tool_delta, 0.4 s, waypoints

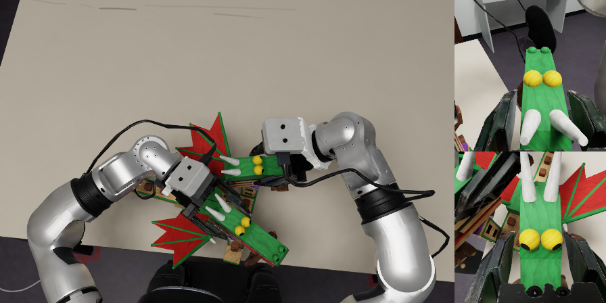R 48 684 188, -72 69 -8, -9 2 100, 44. L 14 681 97, 78 24 -58, -59 -1 -81, 44. Camera 919, 0 95 30, 100 0 0

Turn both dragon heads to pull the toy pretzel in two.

R501500466499500500501 L469501455501500501500
